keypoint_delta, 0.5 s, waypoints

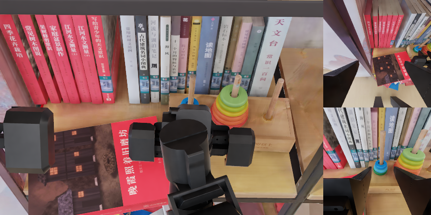R 48 556 377, 6 35 94, 100 0 -6, 43. L -199 381 256, 1 66 75, 100 2 -2, 86. Camera 650, 0 81 58, 100 0 0

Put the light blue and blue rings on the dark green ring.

R528443419486499497495500502 L500500500
